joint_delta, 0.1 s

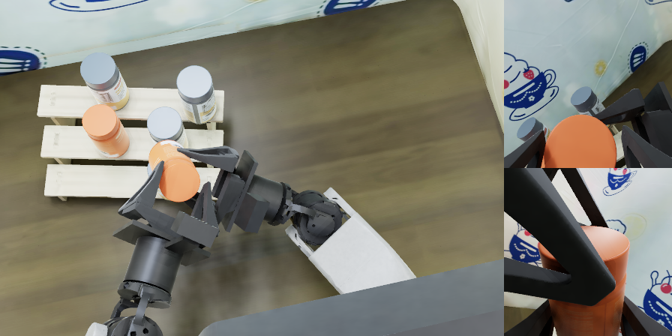R joints 11 -11 28 99 10 39 25, 412 119 263, 37 84 39, 73 -52 43, 50. L joints -34 30 -14 -136 -15 16 3, 384 114 308, 89 -41 -19, -45 -75 -48, 63. Camera 160 68 1065, 28 -6 -96, -19 -98 0

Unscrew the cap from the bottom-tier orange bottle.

R520499478529617497459486 L500531504498499506535501
